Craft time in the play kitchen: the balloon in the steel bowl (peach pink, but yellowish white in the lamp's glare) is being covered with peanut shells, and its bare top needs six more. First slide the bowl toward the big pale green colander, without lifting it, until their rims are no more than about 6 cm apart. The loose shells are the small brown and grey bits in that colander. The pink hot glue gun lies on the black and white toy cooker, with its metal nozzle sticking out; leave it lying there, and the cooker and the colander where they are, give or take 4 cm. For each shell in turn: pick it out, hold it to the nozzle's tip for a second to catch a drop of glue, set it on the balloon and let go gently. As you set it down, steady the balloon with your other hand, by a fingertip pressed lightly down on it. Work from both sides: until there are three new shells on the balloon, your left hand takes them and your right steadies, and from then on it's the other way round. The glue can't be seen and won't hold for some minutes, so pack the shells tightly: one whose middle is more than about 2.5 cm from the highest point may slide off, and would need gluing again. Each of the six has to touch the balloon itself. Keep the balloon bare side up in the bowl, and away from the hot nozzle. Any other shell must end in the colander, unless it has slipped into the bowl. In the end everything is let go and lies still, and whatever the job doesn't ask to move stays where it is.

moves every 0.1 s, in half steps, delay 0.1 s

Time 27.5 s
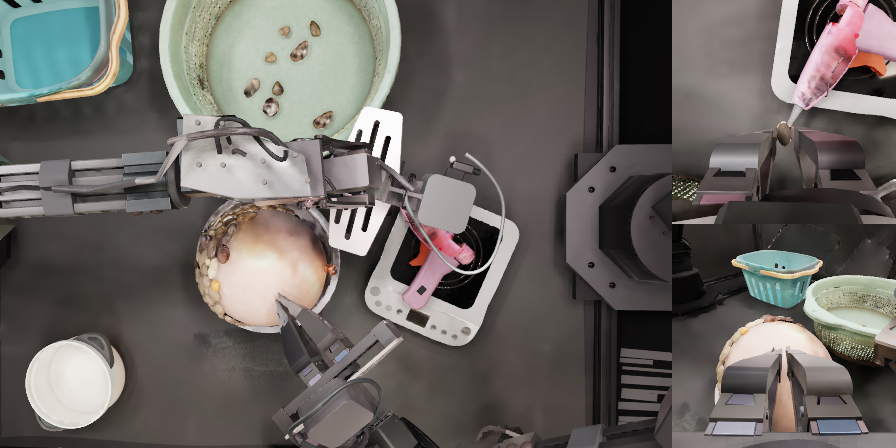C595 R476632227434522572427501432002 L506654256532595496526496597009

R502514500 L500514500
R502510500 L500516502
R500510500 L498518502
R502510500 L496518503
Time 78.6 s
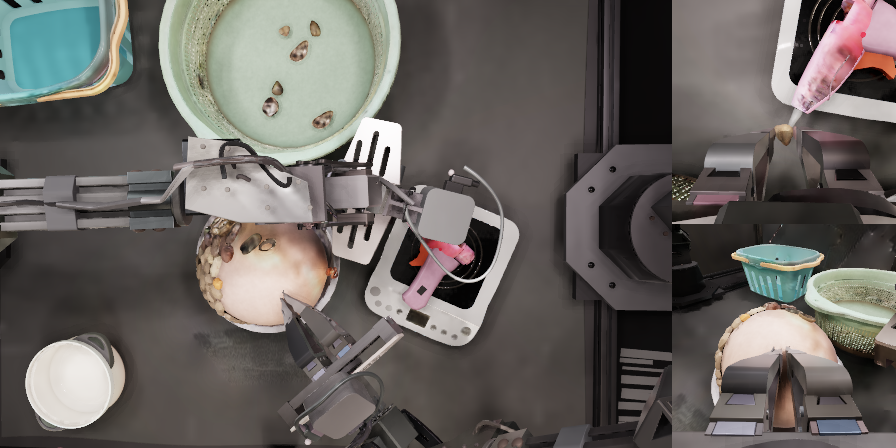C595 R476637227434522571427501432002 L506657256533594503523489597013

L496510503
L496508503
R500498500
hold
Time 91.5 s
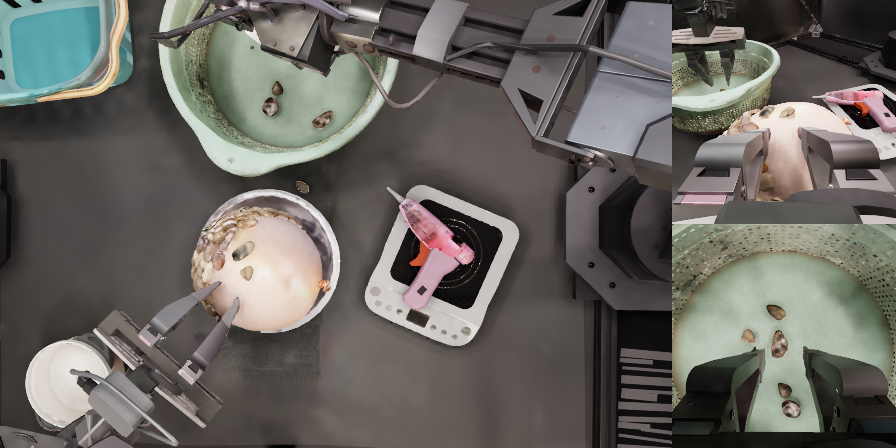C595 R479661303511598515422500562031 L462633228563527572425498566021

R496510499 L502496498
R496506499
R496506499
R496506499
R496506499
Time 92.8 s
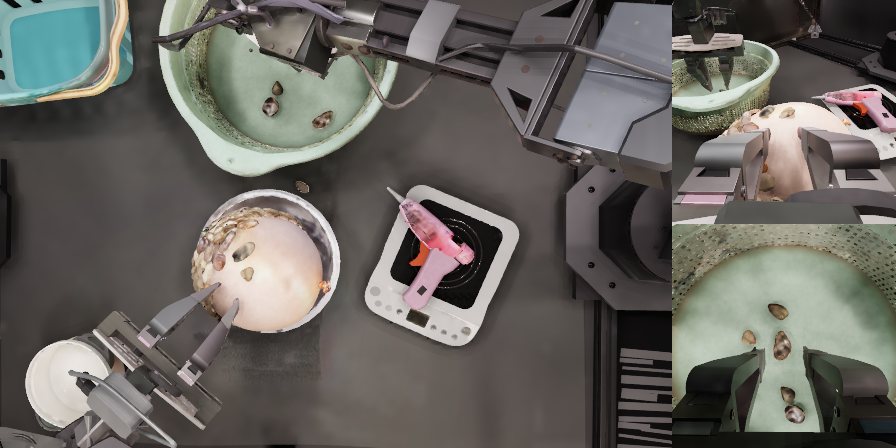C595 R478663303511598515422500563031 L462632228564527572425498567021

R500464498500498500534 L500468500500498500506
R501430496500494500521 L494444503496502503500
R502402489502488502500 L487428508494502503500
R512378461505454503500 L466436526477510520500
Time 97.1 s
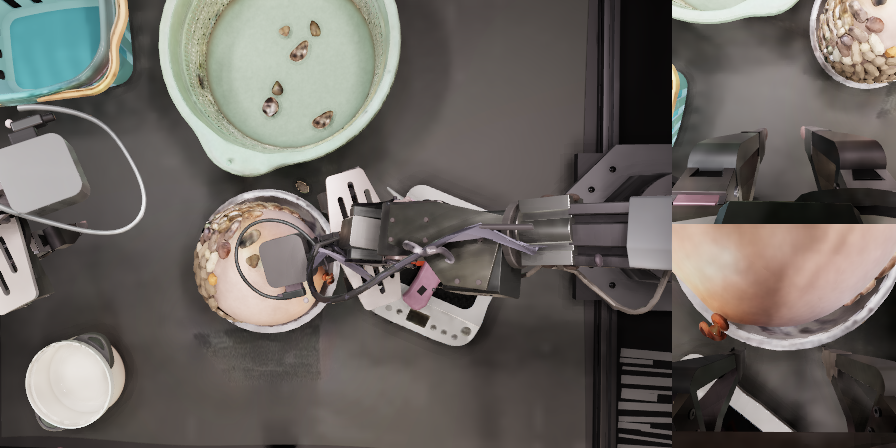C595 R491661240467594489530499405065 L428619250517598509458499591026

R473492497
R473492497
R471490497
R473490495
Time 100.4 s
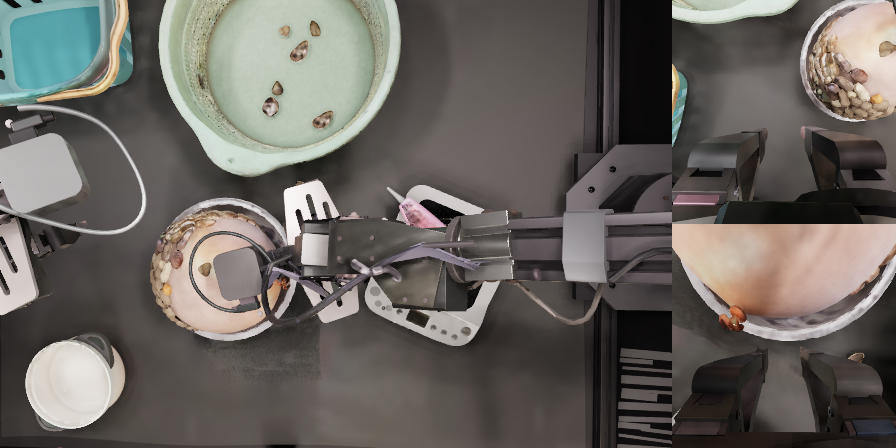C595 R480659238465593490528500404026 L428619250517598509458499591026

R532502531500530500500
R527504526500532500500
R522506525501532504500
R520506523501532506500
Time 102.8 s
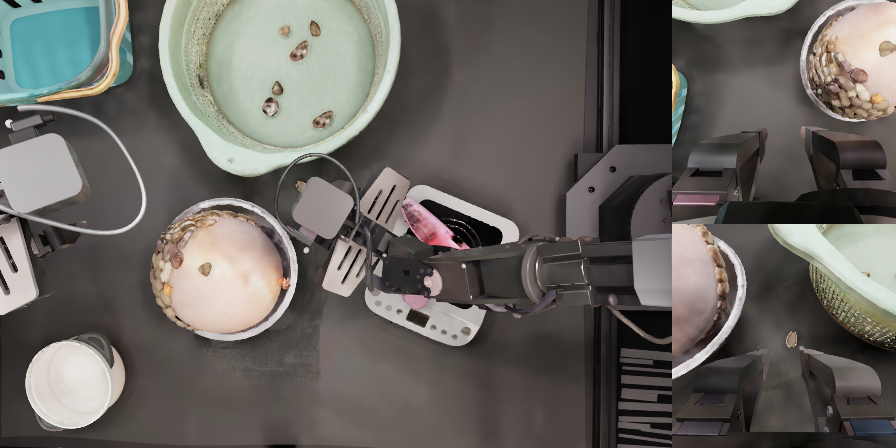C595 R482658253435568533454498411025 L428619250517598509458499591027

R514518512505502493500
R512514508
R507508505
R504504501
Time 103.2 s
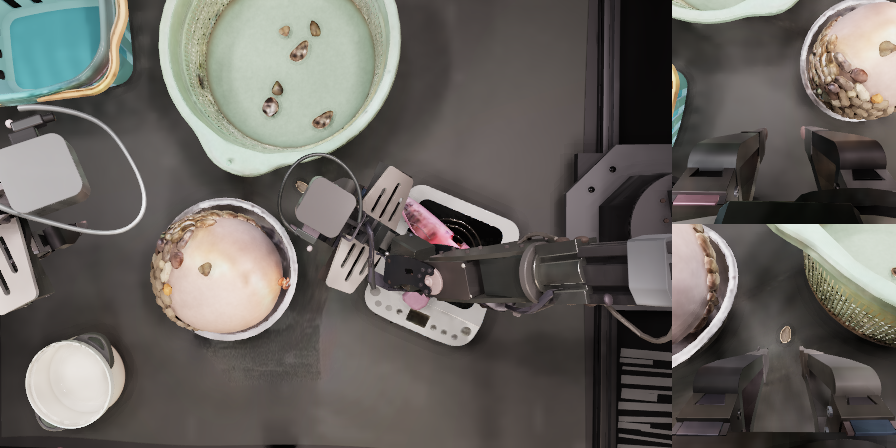C595 R484660254436569534453501412025 L428619250517598509458499591027

hold
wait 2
R496504503
R492508503
R493508505
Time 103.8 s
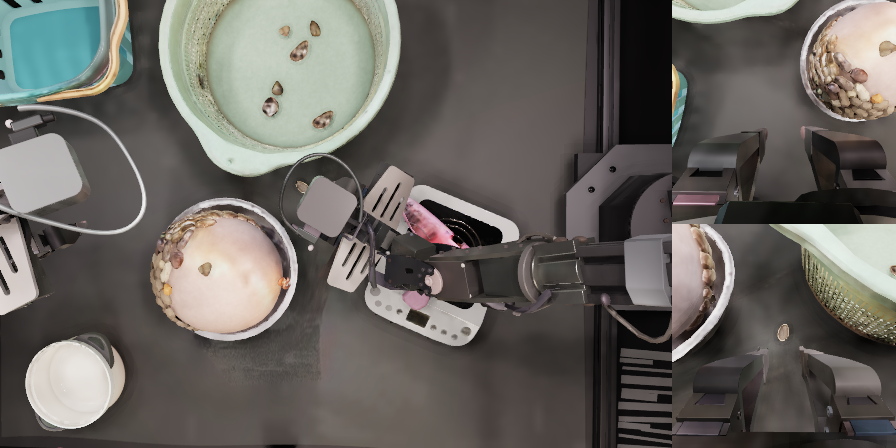C595 R484661254437569535453501412025 L428619250517598509458499591027

R489506508
R483504509
R483502505
R481502505
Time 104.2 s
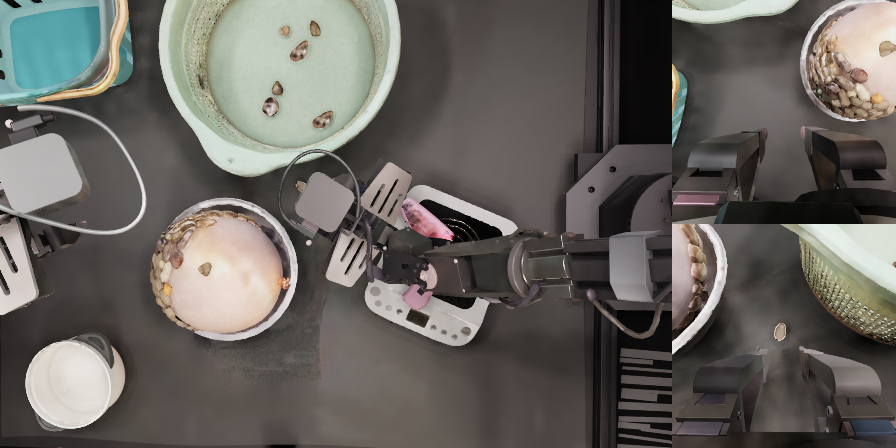C595 R484664255438570535453502412025 L428619250517598509458499591027

R483504505
R483500505
R483502507
R481502505
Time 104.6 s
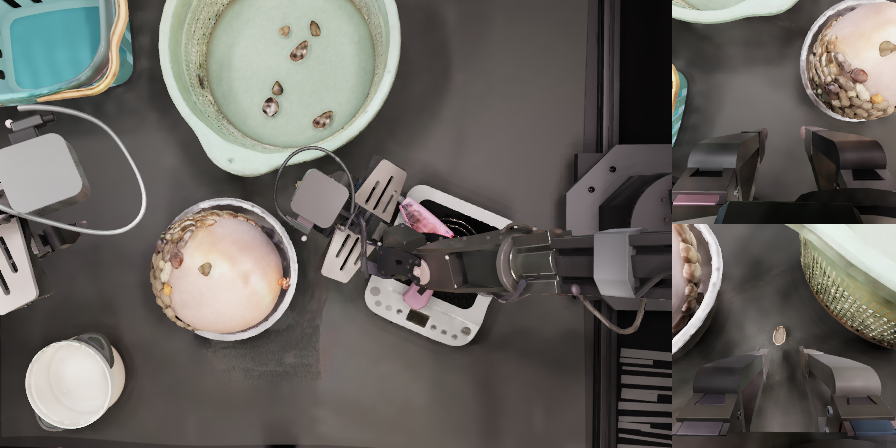C595 R482665256438570535453502412025 L428619250517598509458499591027

R483502507
R481500505
R479502508
R483502505
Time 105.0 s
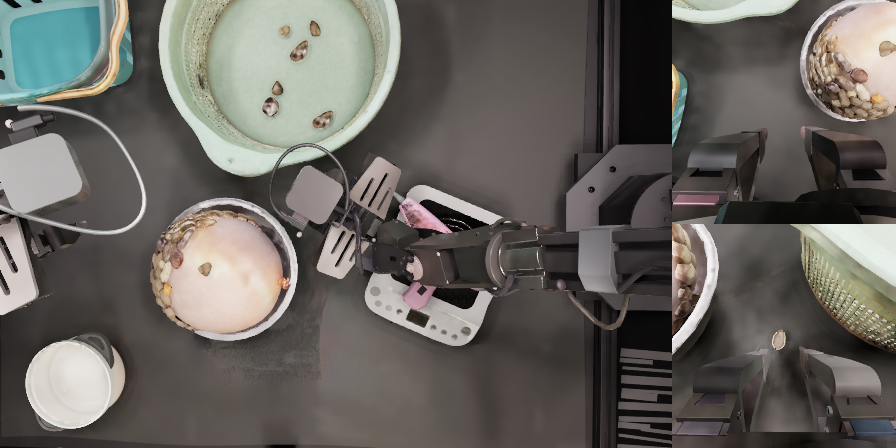C595 R481667257438570535453502412025 L428619250517598509458499591027

R483502505
R481502505
R481500507
R485502507
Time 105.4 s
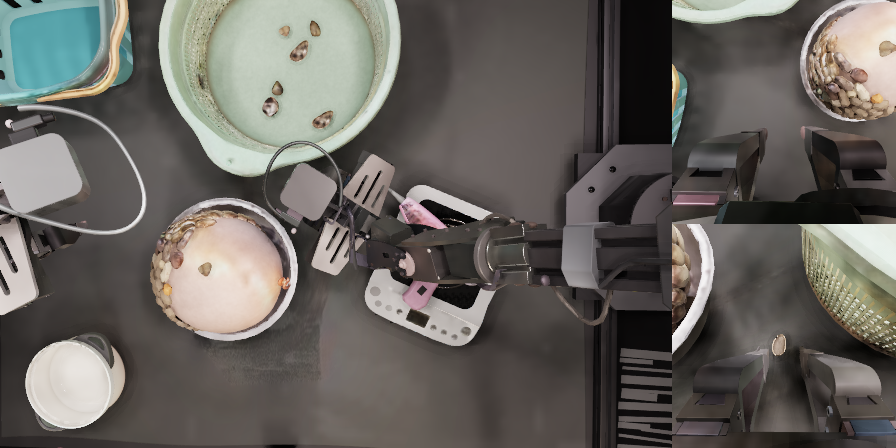C595 R479669258438570535453502412025 L428619250517598509458499591027

R487502504
R490508502
R494512501
R500500500
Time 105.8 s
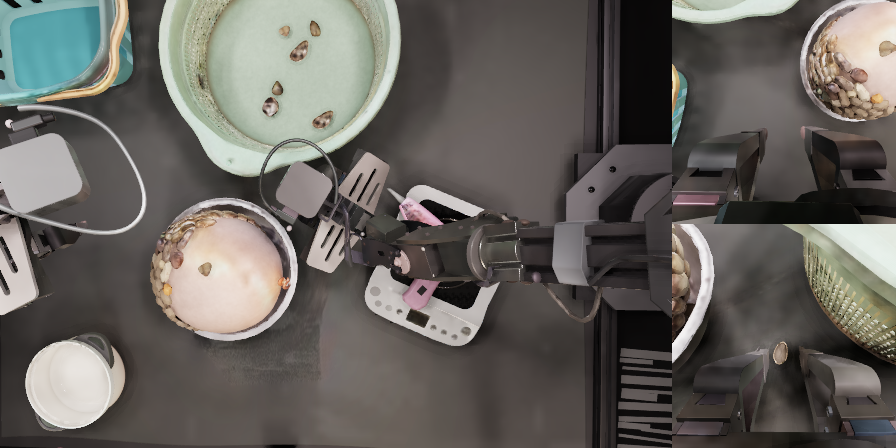C595 R477669259436569535453501412025 L428619250517598509458499591027

R500500500500500500500
hold
hold
R500502498500500500481
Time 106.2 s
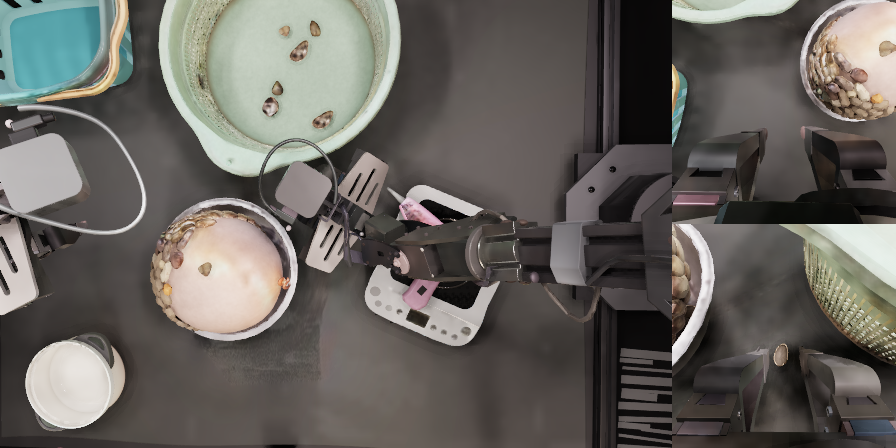C595 R477669259436569535453501412025 L428619250517598509458499591027

R500504500500500500481
R500504500500500500491
hold
hold
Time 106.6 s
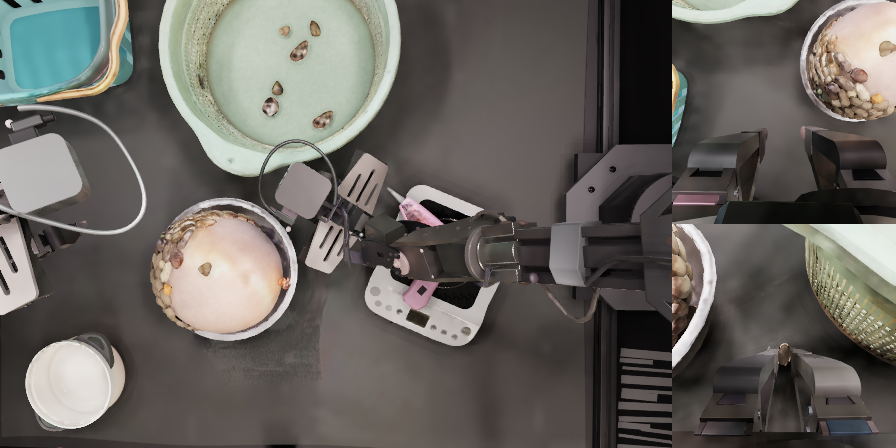C595 R477669258436568535453501412009 L428619250517598509458499591027

hold
R502504502
hold
hold
hold
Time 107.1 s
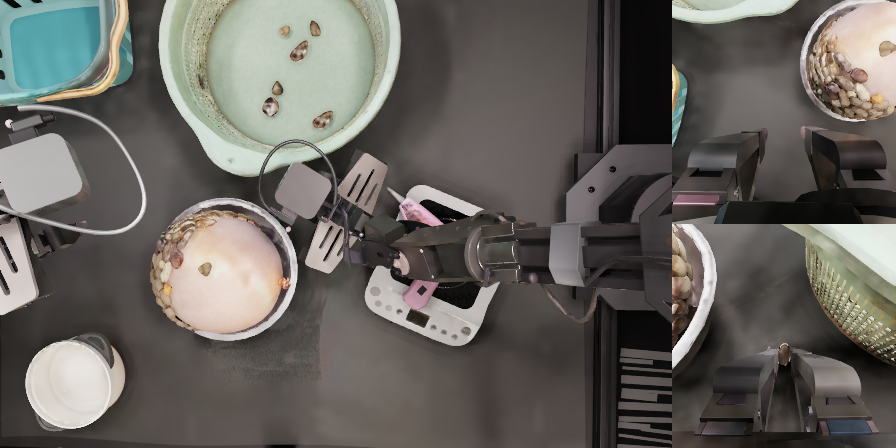C595 R477669258436568535453501412009 L428619250517598509458499591027

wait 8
R502502502
R506492499
R510480496
R521464490
R526444485
R530422475
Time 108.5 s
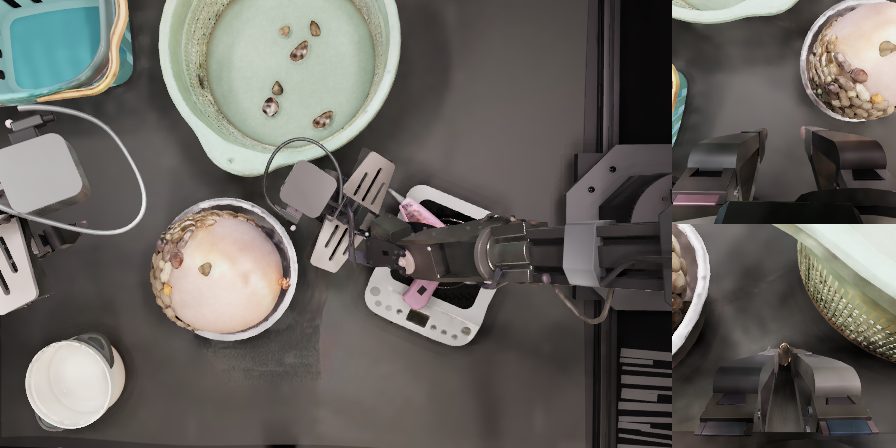C595 R480667259438570536452502412009 L428619250517598509458499591027

R531410468
R521396478
R512390488
R501390508494502503500
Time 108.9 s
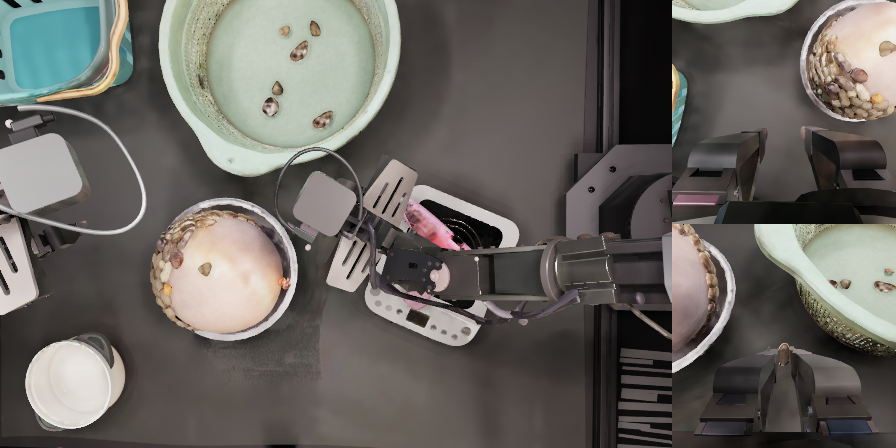C595 R485653255438570536453504412009 L428619250517598509458499591027

R492386522492502503500
R488396547490502502500
R485406566490504502500
R476430575490504502500
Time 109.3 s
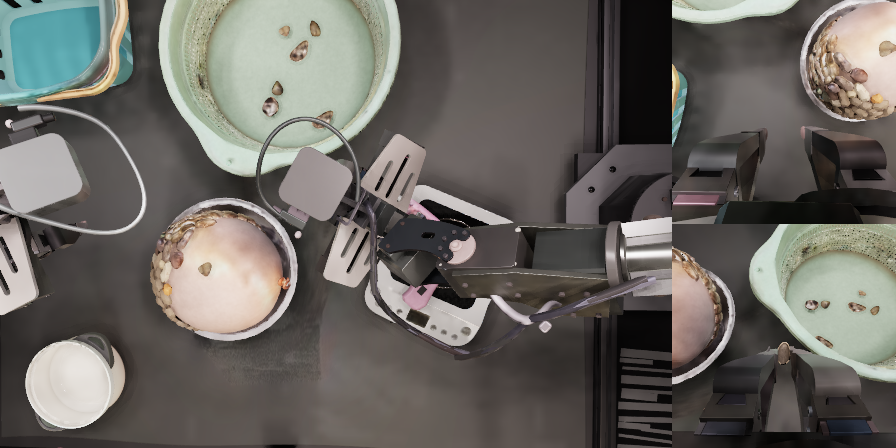C595 R486637261440573534455505411009 L428619250517598509458499591027

R471450578490502502500
R470462564492502503500
R468480562494502503500
R464492565494498501500
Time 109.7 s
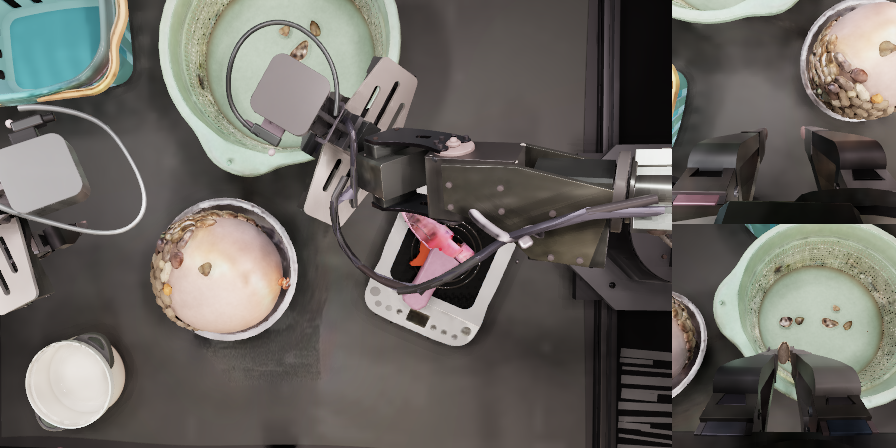C595 R484632274444576532454503411009 L428619250517598509458499591027

R465496559
R464502565494502503500
R461508566496500503500
R463508559
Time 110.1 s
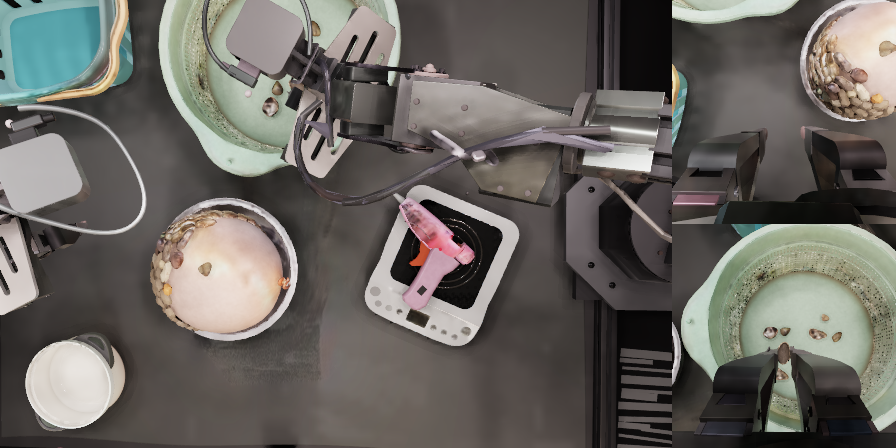C595 R480635284446579528456502410009 L428619250517598509458499591027

R464512561499500504500
R460520560498500502500
R462518553
R461524547
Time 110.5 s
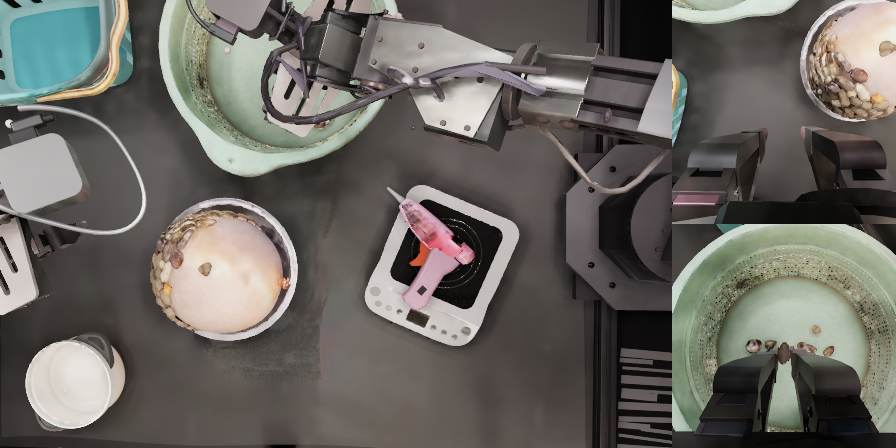C595 R476642294448582526456501410009 L428619250517598509458499591027

R459534544501500508500
R460530537501500508500
R461534531503500508500
R462536525503500508500
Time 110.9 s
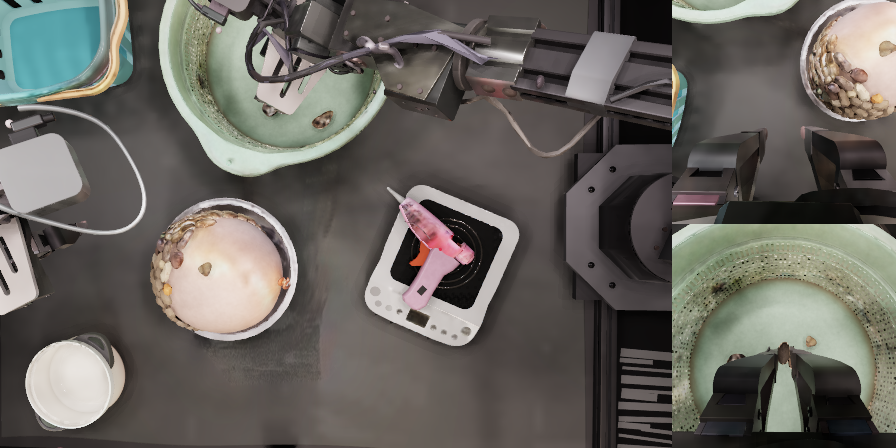C595 R472651300449582525456500410009 L428619250517598509458499591027

R465532520503498508500
R469524518503500508500
R474516513503500508500
R475508510503500508500
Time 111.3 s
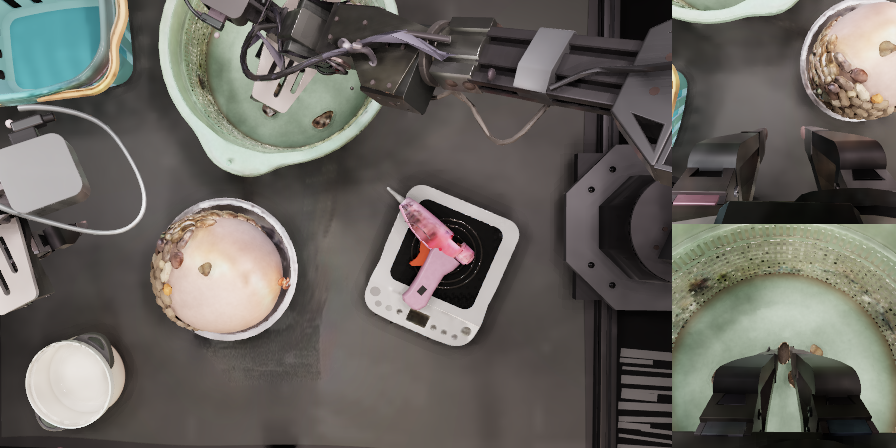C595 R468661302449582525456500410009 L428619250517598509458499591027

R477502510503500508500
R479496510503500508500
R481492507503500508500
R481492509503500508500
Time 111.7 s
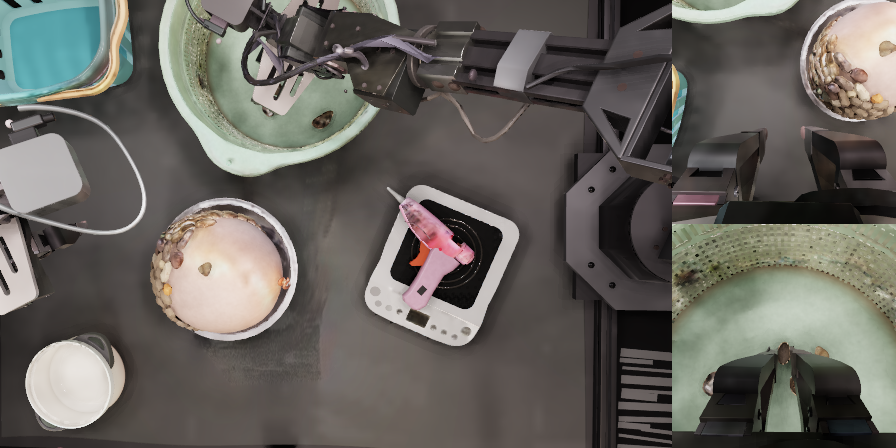C595 R468665302449582525456500410009 L428619250517598509458499591027

R483494509503500508500
R483492509503500508500
R486490511505500507500
R485486509503500506500
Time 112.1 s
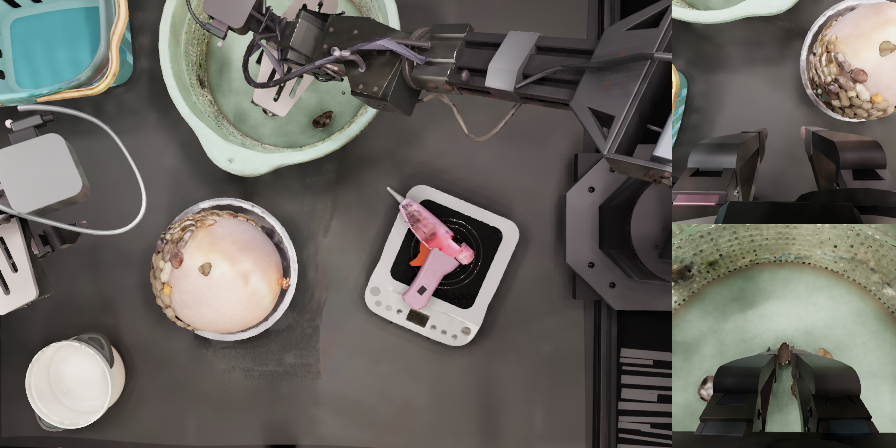C595 R467668302448582525457500410009 L428619250517598509458499591027

R489484508503500506500
R489482508503500506500
R489482508503500506500
R487482506503500506500
R489484508
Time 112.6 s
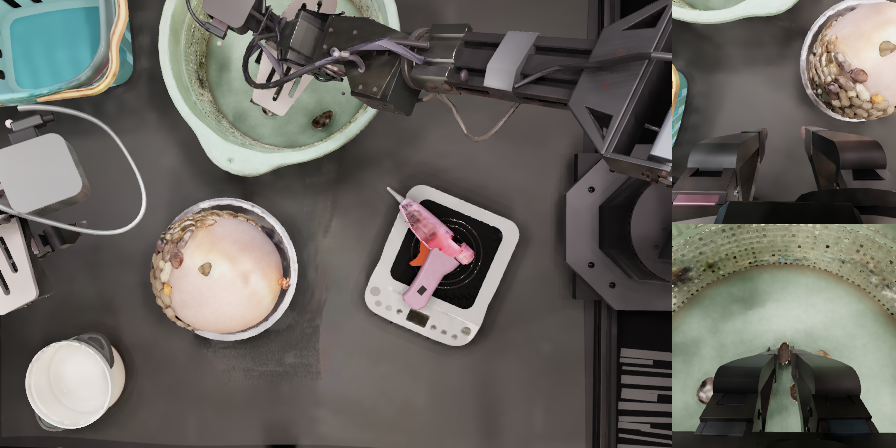C595 R466667302448581525456500410009 L428619250517598509458499591027

R490486504
R494490503
R496492501
R496492503
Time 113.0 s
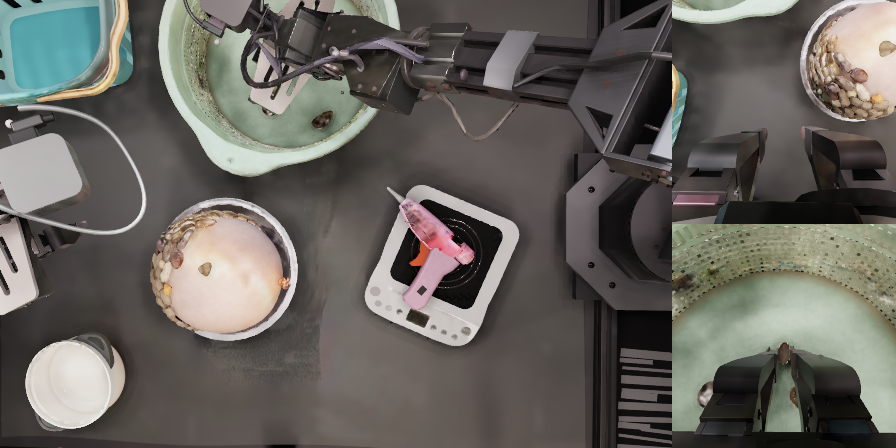C595 R466667303447581526457500410009 L428619250517598509458499591027

R498494500
hold
R498494500
R500496498
R500496500
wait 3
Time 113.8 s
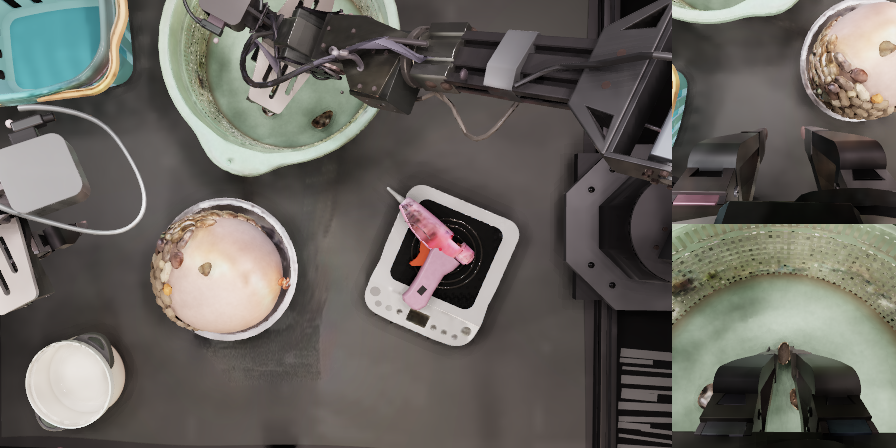C595 R465666303446580526456500410009 L428619250517598509458499591027

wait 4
R500504500
R500508502
R500514498
R501520496
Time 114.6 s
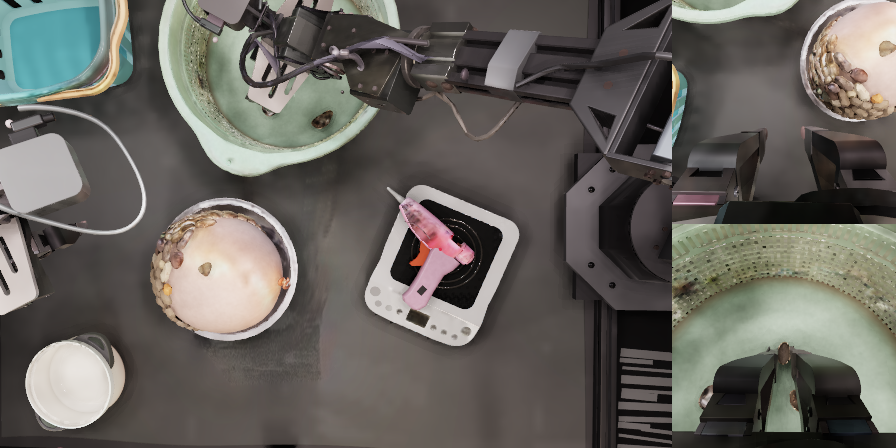C595 R465666303446580527456500410009 L428619250517598509458499591027

R504524497
R505528495
R507530495
R510530496
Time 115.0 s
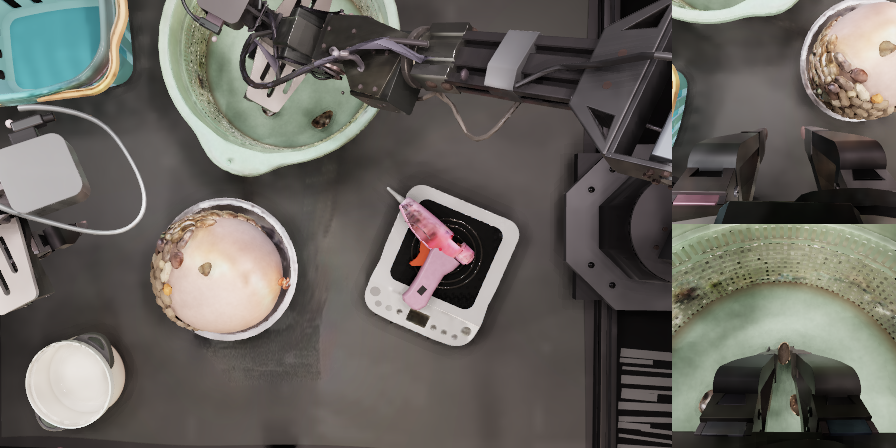C595 R464665304444578527456500410009 L428619250517598509458499591027

R509528494497500494500
R510528496
R509528494
R507526495
R505518495
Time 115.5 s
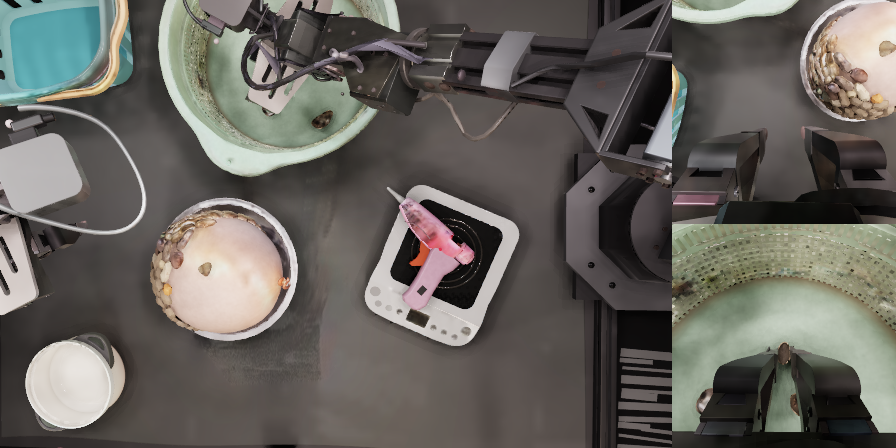C595 R465667303445579527456500410009 L428619250517598509458499591027

R504510497
R504510499
R504508499
R500500500500500500500
R500500500
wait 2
R500498500500500500513
R500500500500500500513
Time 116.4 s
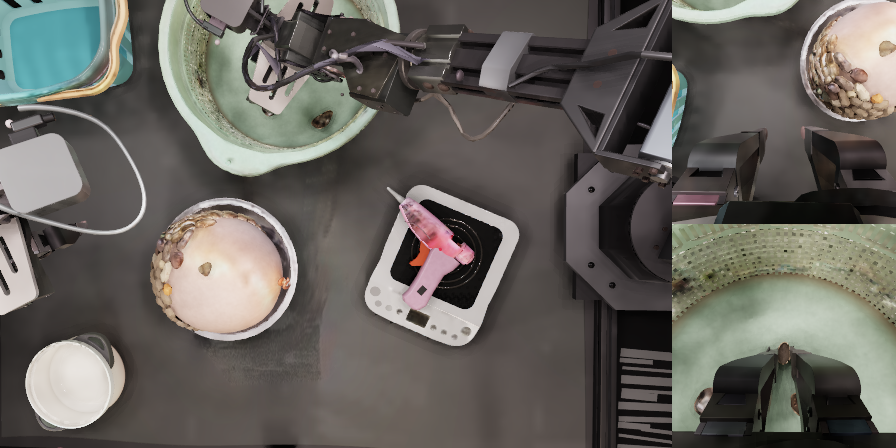C595 R465668303445579527456500410012 L428619250517598509458499591027

R502502500500500500508
hold
R498496500
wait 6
R502480500 L500500500500500498509
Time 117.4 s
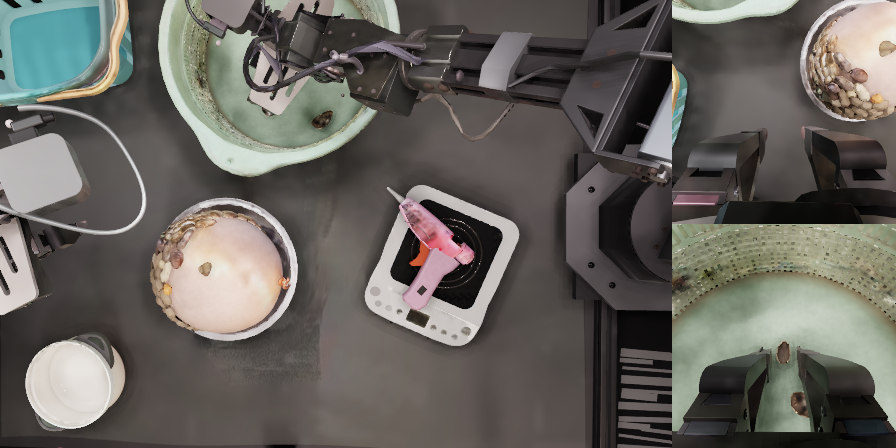C595 R465668303445579527456500410020 L428619250517598509458499591027

R506466499 L500500500500500500509
R509432494 L500502500500500500505
R515406493
R524388484502502502500
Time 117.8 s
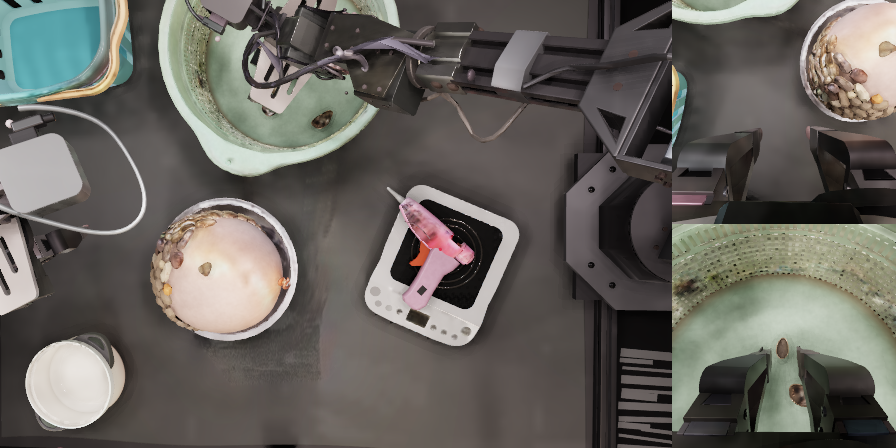C595 R467663303446580527455500410020 L428619250517598509458499591035

R530378477500504502500
R534376460502510502500
R537380445502516502500
R538394426502522500500
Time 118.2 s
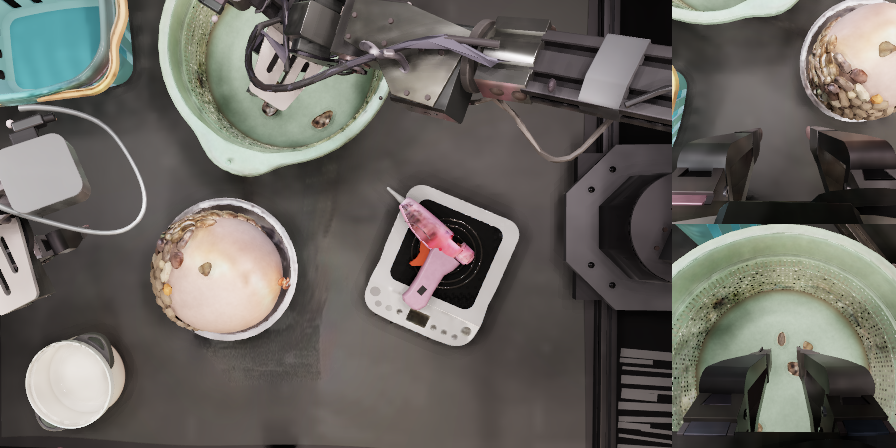C595 R472644299448580530449499414020 L428619250517598509458499591035

R541404418502526498500
R541420406504526497500
R540430400506526499500
R532448391513520504500
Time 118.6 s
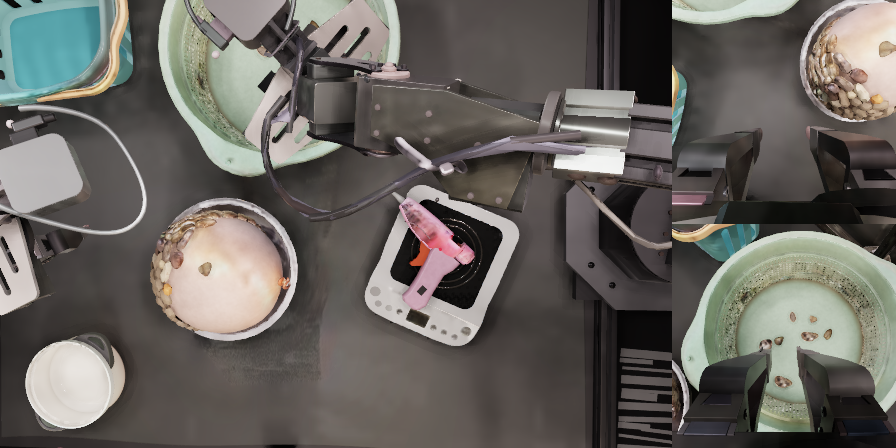C595 R479628284454580539434498425020 L428619250517598509458499591035

R525458386520516511500
R508470383530508521500 L517498515
R498478385539504528500 L536498530500498500500
R483484387546498531500 L571500559497486505500
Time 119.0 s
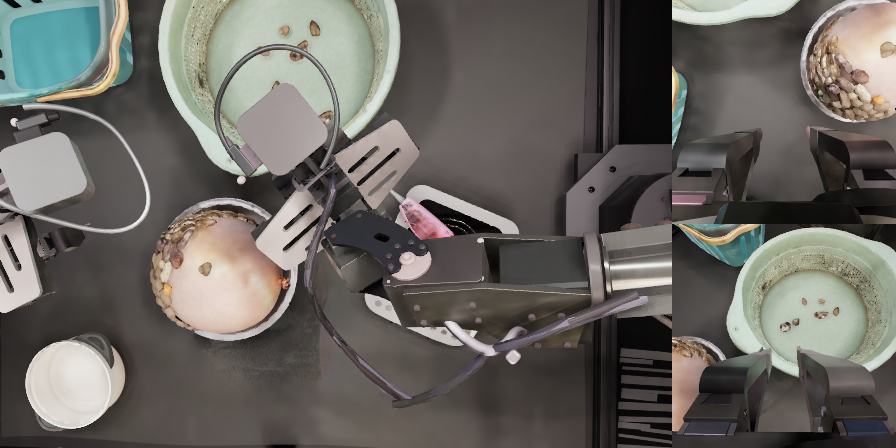C595 R482621263451570553425498434020 L429619251517598509458499591035

R471490389550496532500 L595504579493476509500
R455498394550496532500 L610520595490464514500
R446498396550498532500 L617534600489456516500
R434506402541498527500 L609562593485450517500
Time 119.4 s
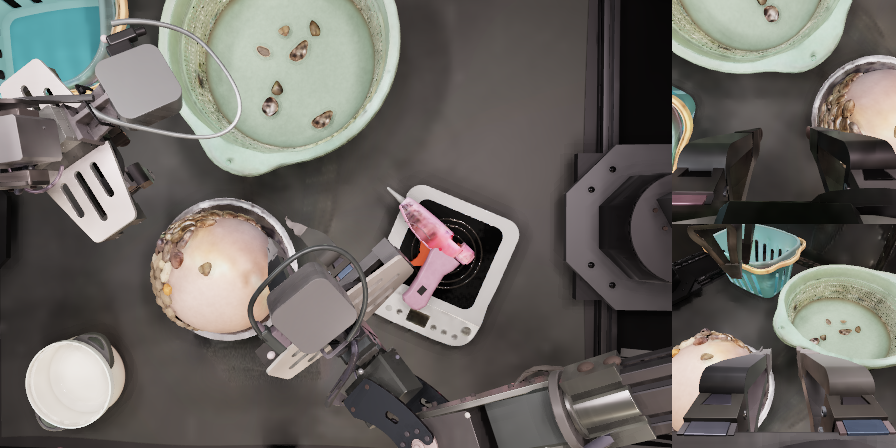C595 R477620243439542567426499433020 L445623265508599507444499583035

R429512405530500523500 L602578586483446517500
R435528430518500513500 L585602569482448515500
R443538451510500509500 L571616557482452513500
R459538475505500505500 L551620536483462509500
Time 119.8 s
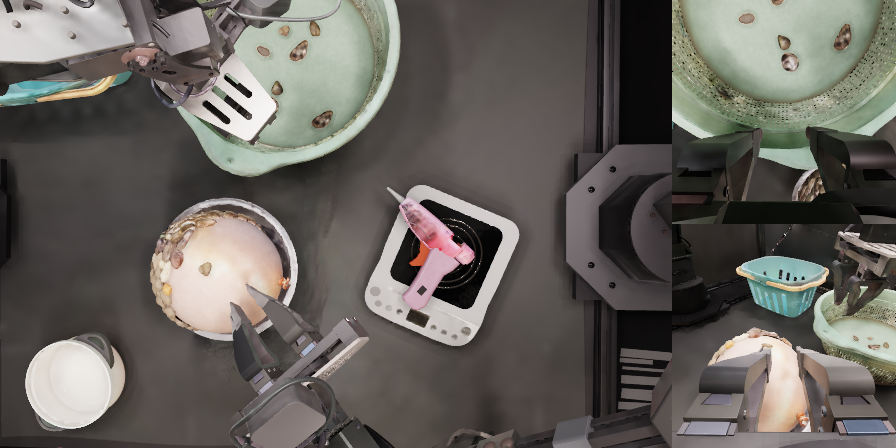C595 R466625228435525571427501432020 L462640279495600497420498560035

R474532492 L536618522487470504500
R486514498 L524588512494482499500
R490500502 L517562503497492496500
R494492501 L512524500
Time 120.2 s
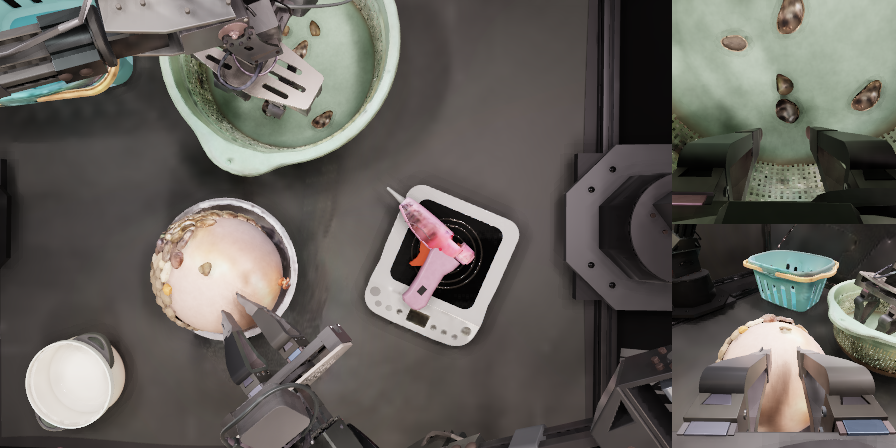C595 R463631226434524571427501432020 L466662284491599489411497546035

R494492501 L506504497
R494492501 L502492498
R494492501 L503488495
R496494503 L502488498
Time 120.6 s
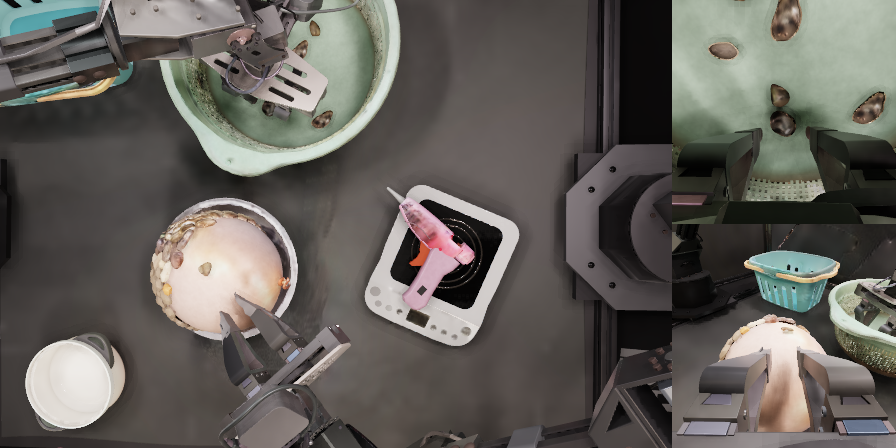C595 R462631226434523571427501432020 L467665283492599488411498546035

R499494504 L502488498
L502486500
L504488499
L500488500
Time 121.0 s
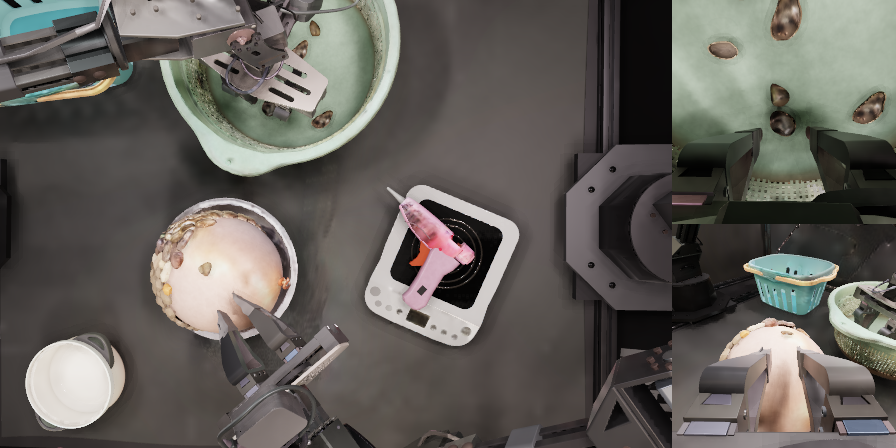C595 R462630226434522572427501432020 L467665283492599488411498546035

L502488500
L502490502
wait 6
L498504498
L498506498
L498512498
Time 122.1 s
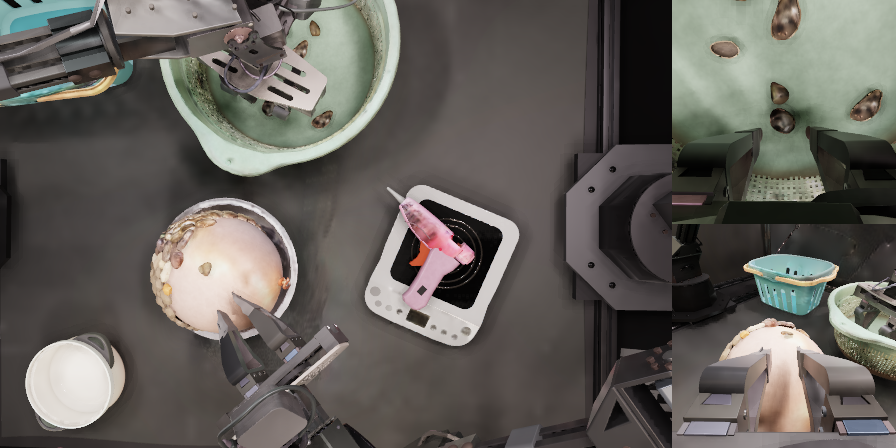C595 R462630226434522572427501432020 L467664283492599488411499546035

L500518498
L498516500
L498520498
L496522499
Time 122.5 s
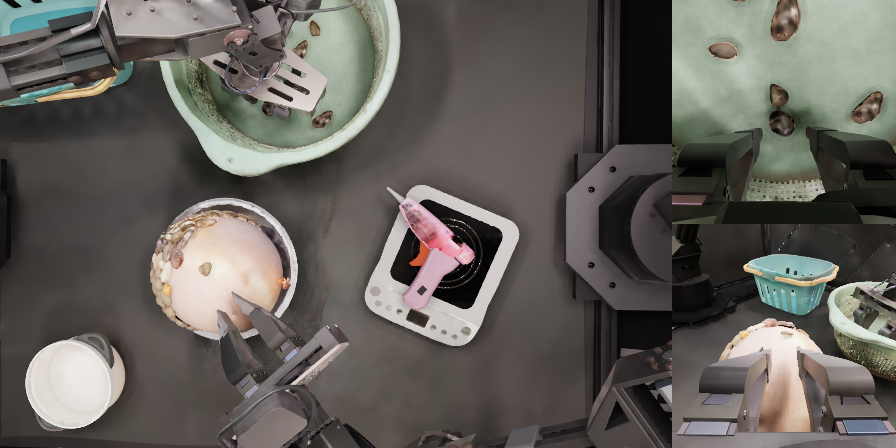C595 R462630226434522572427501432020 L467665283493599489411499545035

L498520498
L495522497
L495524497
L496522499
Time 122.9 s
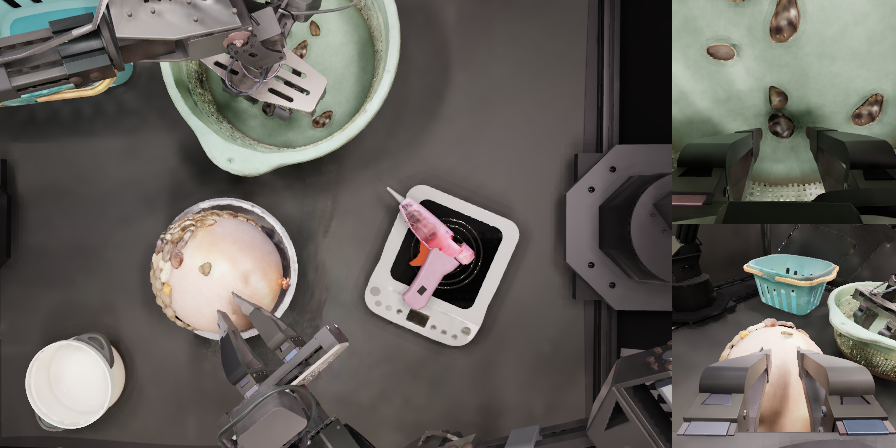C595 R462630226434522572427501432020 L468666283494599489411500545035

L496520499
L495520497
L495520497
L493520497
L494516499
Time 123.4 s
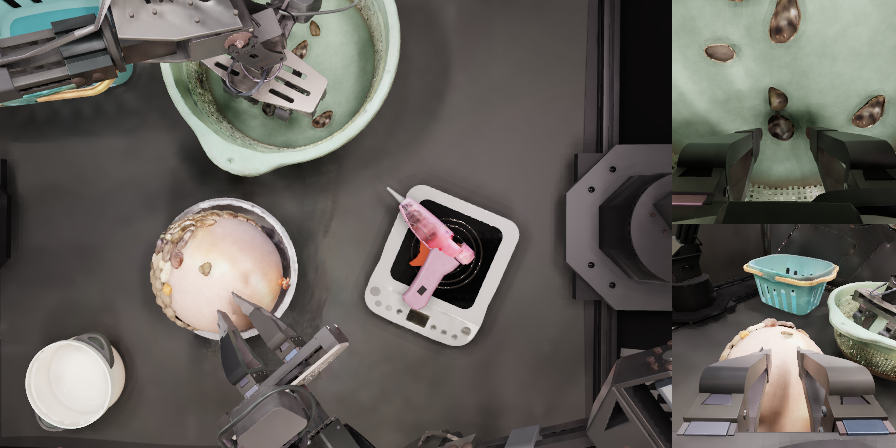C595 R462630226434522572427501432020 L467666283494599489411500545035

L498512500
L498508498
L500500498
L500502500
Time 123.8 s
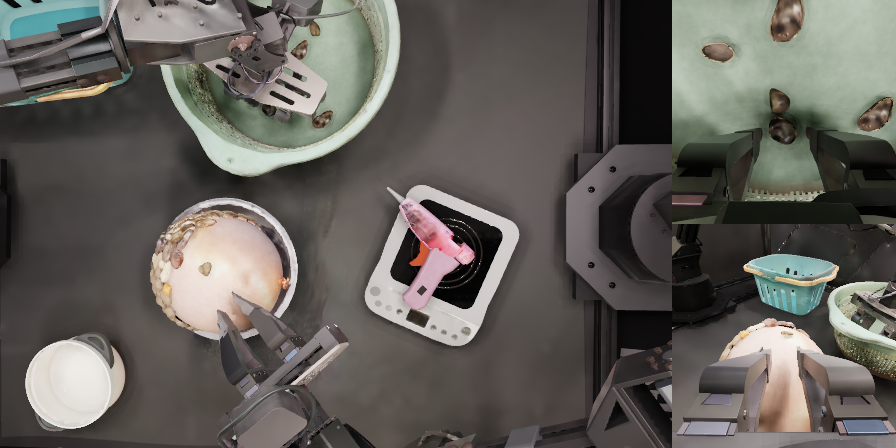C595 R462630226434522572427501432020 L467668283493599488411499545035

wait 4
L500500500500500500478
L498502500500502502478
L500500500502500500487
L500500502502500500494
